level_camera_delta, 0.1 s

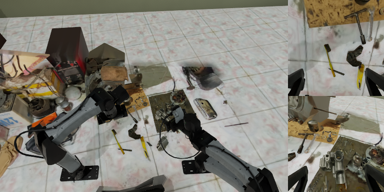R 126 785 408, -52 40 76, 81 -6 59, 92. L -174 736 371, -6 98 19, 95 0 31, 98. Camera 929, -2 82 57, 100 2 0

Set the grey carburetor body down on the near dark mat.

R504502490494498497501 L500500500500500500501
